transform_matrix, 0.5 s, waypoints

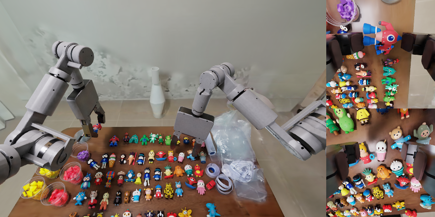R 522 -106 68, 2 10 -99, -36 -93 -10, 101. L 615 364 131, 0 0 -100, 99 -14 0, 66. Base. Camera 60 1 801, 73 0 -68, 0 -100 -1
right matrix: 0.934 -0.357 0.021 0.522 -0.357 -0.928 0.103 -0.106 -0.017 -0.104 -0.994 0.068; gripper: 0.101
left matrix: 0.138 0.990 0.002 0.615 0.990 -0.138 0.003 0.364 0.003 0.001 -1.000 0.131; gripper: 0.066
base: 0.000 0.000 0.000

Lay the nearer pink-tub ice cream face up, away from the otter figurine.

right matrix: 0.931 -0.366 0.002 0.511 -0.366 -0.931 0.002 -0.100 0.001 -0.002 -1.000 0.058
left matrix: 0.139 0.990 0.002 0.615 0.990 -0.139 0.003 0.363 0.003 0.002 -1.000 0.131; gripper: 0.060
base: 0.000 0.000 0.003
